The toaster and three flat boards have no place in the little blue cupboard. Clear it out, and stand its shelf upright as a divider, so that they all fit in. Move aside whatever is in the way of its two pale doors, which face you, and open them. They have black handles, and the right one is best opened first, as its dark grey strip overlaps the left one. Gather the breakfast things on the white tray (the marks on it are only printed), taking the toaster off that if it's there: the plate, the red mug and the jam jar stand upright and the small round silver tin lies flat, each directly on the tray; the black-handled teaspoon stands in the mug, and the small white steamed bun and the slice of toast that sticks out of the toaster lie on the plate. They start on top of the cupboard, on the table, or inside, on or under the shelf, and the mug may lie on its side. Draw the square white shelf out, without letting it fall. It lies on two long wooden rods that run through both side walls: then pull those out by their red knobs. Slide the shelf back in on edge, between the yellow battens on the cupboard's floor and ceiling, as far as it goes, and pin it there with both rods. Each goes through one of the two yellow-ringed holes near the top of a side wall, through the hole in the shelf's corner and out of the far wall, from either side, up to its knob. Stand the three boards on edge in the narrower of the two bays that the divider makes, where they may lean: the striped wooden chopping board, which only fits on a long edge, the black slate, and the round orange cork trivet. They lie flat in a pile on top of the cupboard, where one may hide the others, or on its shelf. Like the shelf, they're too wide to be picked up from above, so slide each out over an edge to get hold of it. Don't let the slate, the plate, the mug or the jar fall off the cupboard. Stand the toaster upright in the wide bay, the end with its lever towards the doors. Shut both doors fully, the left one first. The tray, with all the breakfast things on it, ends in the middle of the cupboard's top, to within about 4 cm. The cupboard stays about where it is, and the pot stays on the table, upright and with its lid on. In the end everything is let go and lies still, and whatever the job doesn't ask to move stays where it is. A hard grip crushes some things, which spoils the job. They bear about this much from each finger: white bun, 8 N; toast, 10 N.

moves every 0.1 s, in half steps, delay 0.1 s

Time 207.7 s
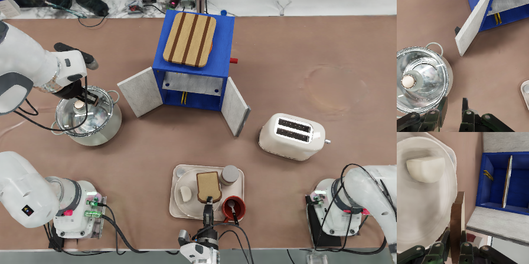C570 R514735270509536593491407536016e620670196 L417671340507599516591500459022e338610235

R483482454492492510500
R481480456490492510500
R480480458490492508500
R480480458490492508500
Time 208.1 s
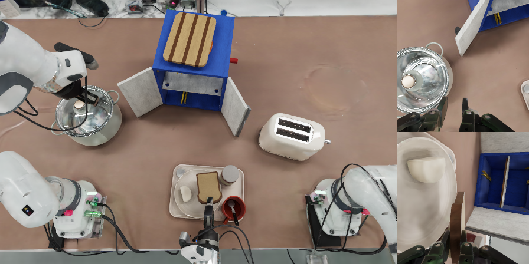C570 R513735269507535593492407536016e621669196 L417671340507599516591500459022e338610235

R486482462490492508500
R492484472492496506500
R498488484496498502500
R502492498
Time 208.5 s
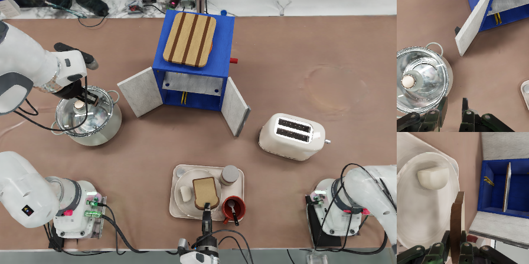C570 R511733263504540592494409540016e621665196 L417671340507599516591500459022e338610235

R504498508
R504500512
R504500512
R500500508
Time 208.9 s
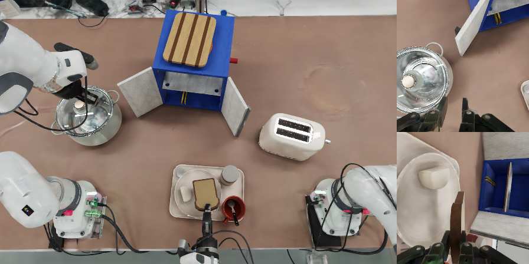C570 R511732264504541591494409541016e621663196 L417671340507599516591500459022e338610235

R498500504
hold
hold
hold
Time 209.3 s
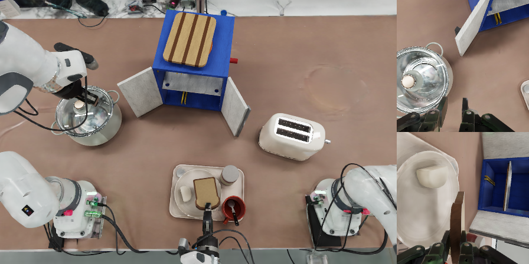C570 R512732264504540592494409540016e621664196 L417671340507599516591500459022e338610235

hold
hold
hold
hold
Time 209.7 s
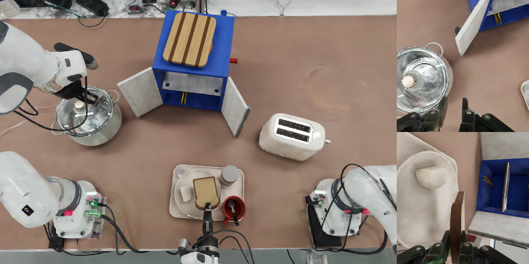C570 R511732264504538592493408539016e622665196 L417671340507599516591500459022e338610235

hold
hold
hold
hold
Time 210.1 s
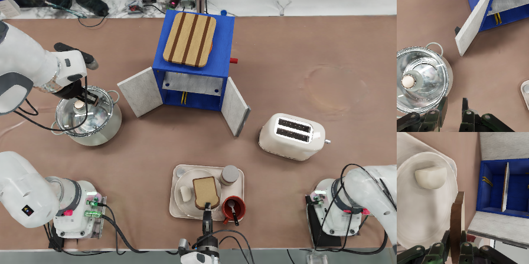C570 R511732264503538592493408539016e622665196 L417671340507599516591500459022e338610235

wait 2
R500522498
R498538498
R498540498
R496548500e480500504
R494550502e476498506
R494546502
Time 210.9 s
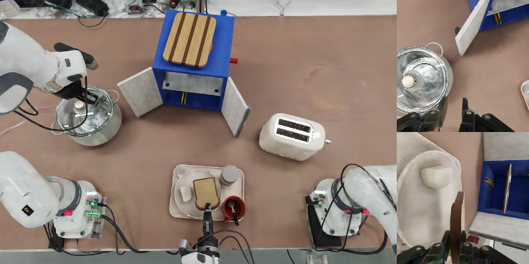C570 R512737264503538592491408539016e621666196 L417671340507599516591500459022e338610235

R494538502
R494530500
R494526498
R494526498e478486508
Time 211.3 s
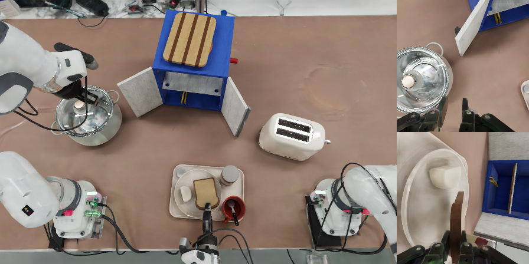C570 R512740265504539592491409539016e619667196 L417671340507599516591500459022e338610235

R494528498e478486508
R494526498
R496524496
R496516494
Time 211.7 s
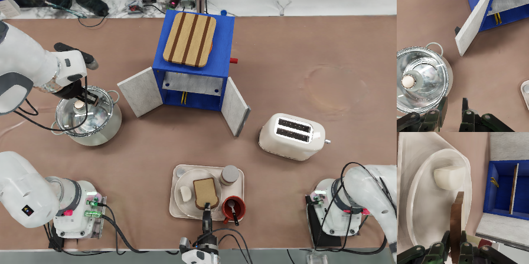C570 R511743265503538592491408539016e618667196 L417671340507599516591500459022e338610235

R496510494
R496508494498502504514
R496508496498502504514
R498508496498502504513
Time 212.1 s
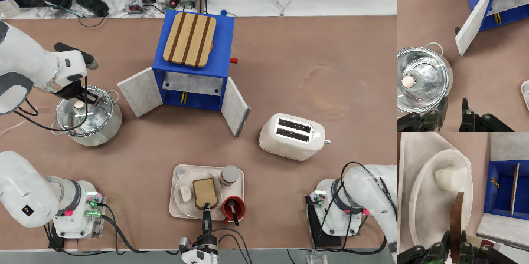C570 R511744265503538593492408538026e618667197 L417671340507599516591500459022e338610235

R500506496
R502504496
R504502496
R504500496
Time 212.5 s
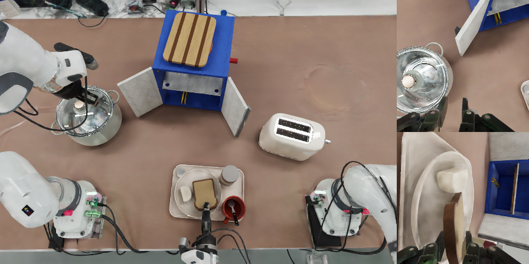C570 R511745265503539592494408539029e617666197 L417671340507599516591500459022e338610235

hold
hold
R502500504
R502500504
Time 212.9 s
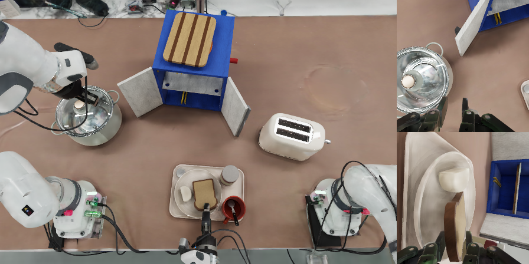C570 R511745264504540592494409540029e616665197 L417671340507599516591500459022e338610235

R502500504
R502498504
R502498504
R502498504
R502498504
R500498504
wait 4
R498492488 L524514514510506504521
R498488476 L546528527522514510521
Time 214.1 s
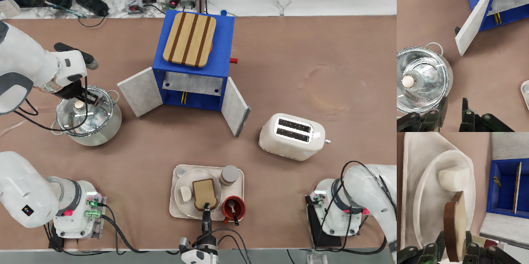C570 R511745264504540592494408540029e616665197 L417671340507598516591500459022e338610235

R498486472 L552532529524516512521
R498480460 L562546533526518516508
R497476454 L568552539528518520500
R497476456e498484502 L558548539526516518500
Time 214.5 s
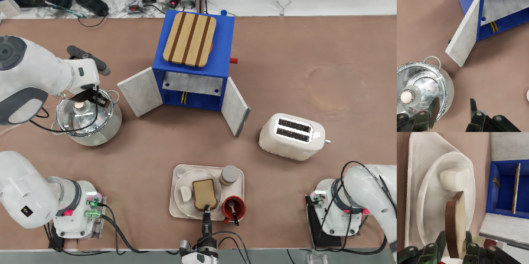C570 R511744261503539592494408539029e617665197 L426674344505595530586511451043e340608237

R498470464496502502500e502474502 L564552541526516520500
R502464474492502502500 L568554543528518520500
R504464480490502502500 L560546539524516516500
R512452504484502504500 L556546535522516516500
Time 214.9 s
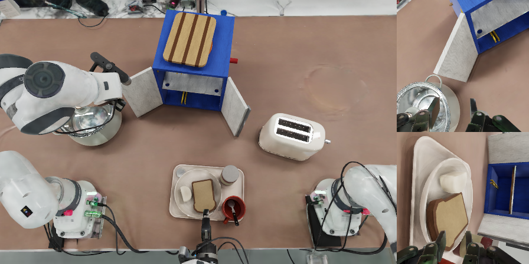C570 R509740258501539592495408539029e618663197 L435680348501590543580526446043e346603241

R522442530480502508500 L548544537522514516500
R527432552474500510500 L548544539524514516500
R529446546476500506500 L536540534518510512500
R535450548472498504500 L536542532518510512500
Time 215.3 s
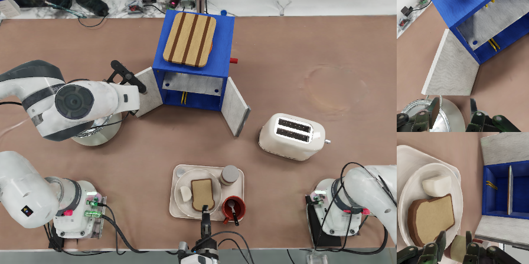C570 R509730264498544590502410544029e622656197 L443684352499584554573537443043e353599244

R535454546470498506500 L538544534520512512500
R531448552468496508500 L542546536522514514500
R530460542472496506500 L534544528516512512500
R532462542470498506500 L536546528516512512500
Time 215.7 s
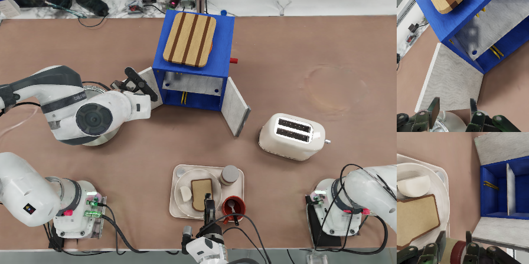C570 R511721273494552585506415552029e626645199 L449687355499578563567548443043e361596245

R532462542468498506500 L538546530518512512500
R529454548466496508500 L544546531520514512500
R526466536468496506500 L538542526514512510500
R528468538468496508500 L542544526512512510500
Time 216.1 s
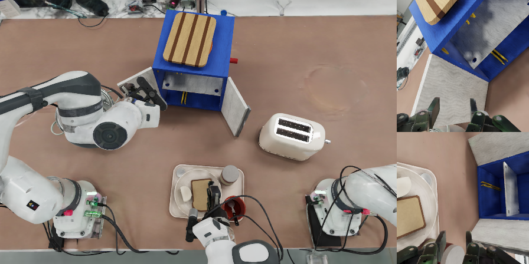C570 R514712282490559580510420560029e630636202 L453692358499570572559558444043e370595247

R526468538466496508500 L544542529514514510500
R525462546466496510500 L548544531518514512500
R522472536470496506500 L544542525512512510500
R522474540470496506500 L544546523512512510500
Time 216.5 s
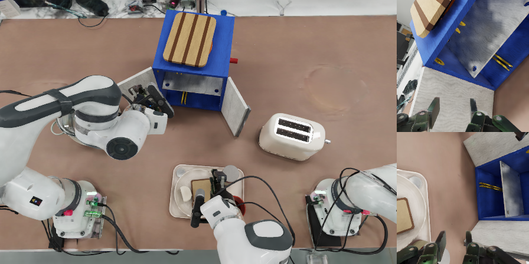C570 R516704291486566574514427567029e634627207 L458695361501561579552568447043e377593250

R522476542468494508500 L544546527514514510500
R521468552468494510500 L544548529516514512500
R520478540472494508500 L538544524512510510500
R520480542472494506500 L540546522512510510500
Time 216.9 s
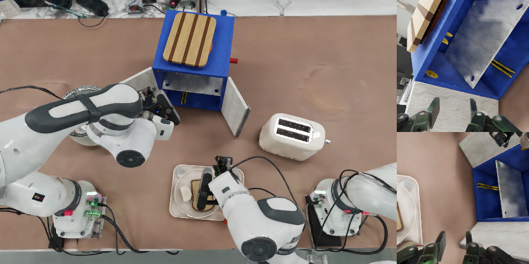C570 R519697301482572567517435574029e636619212 L463699363504553585543576451043e384592257

R517482544472494508500 L540546524514512510500
R517474554470492508500 L542548524516512510500
R515482544474494506500e513442562 L536548518510510508500
R515486546474492506520 L538550518510510508500
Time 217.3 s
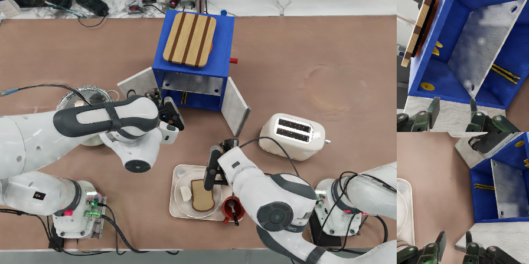C570 R522691311478576561518442579029e639612219 L468702365508543590536583457043e389592266

R513488550474492506520 L538550520512512510500
R515484562476492508519 L538552520516514512500
R511490550478492506508 L532552514512510508500
R511492552478492506500 L532554512510510508500
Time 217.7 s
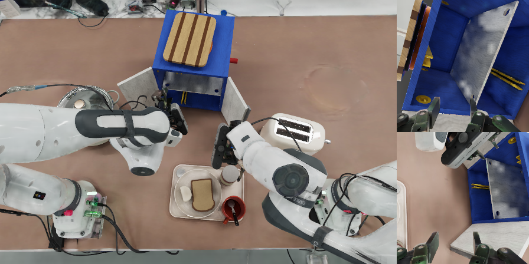C570 R526686321474580554519449584049e640606226 L472706367512534593528589464043e393592277

R511492556478492506500 L534554512512512508500
R513488566478492506500 L536554512516514510500
R509492552482492506500 L532550506512512508500
R507496556482492506500 L532554502512512508500
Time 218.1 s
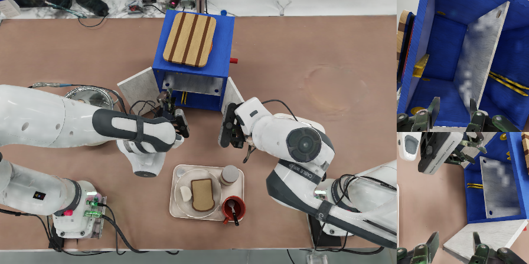C570 R530683332472583549518455587049e640601234 L476709369517525595520594472043e397595289

R507496560482490506500 L532554504514512510500
R509494570482490506500 L532554506516514510500
R505494558482492506500 L526552506512512510500
R501496562482492506500 L526554506512512512500
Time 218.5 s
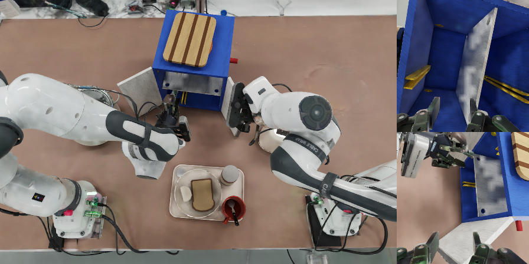C570 R534681343470585544516459590049e641597241 L480713370524517596515597479043e401599300

R497494566482490508500 L526552506516512514500
R499490576482490508500 L528552506520514514500
R495492564484492508500 L524550504516510514500
R495498568484492508500 L524554504514510514500
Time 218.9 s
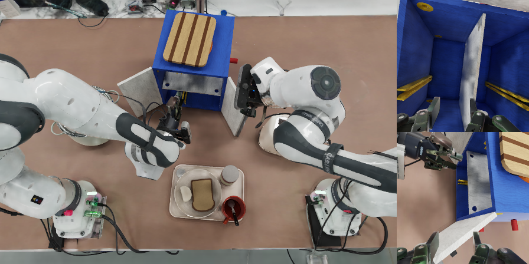C570 R538680354467586539515464592049e640594249 L484717371530508595509599489043e406605308

R493502570484492510500 L528552508516512514500
R497504580484490512500 L530550510520514516500
R493504568486492510500 L522546508516510514500
R493510574486492512500 L516540512510504510500
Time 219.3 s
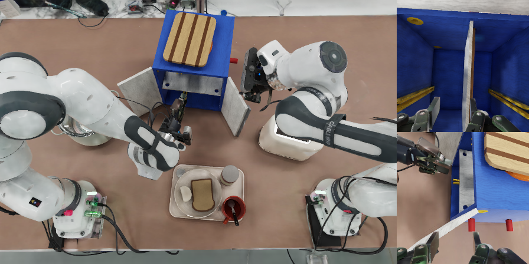C570 R542680364464587534513469594049e639591257 L487721373537501593503600498043e411611314

R493516578486492514500 L514532514504502508500
R495520586486492518500 L514522520502502506500
R493518576488494516500 L510518518
R491524578488494518500 L506518510
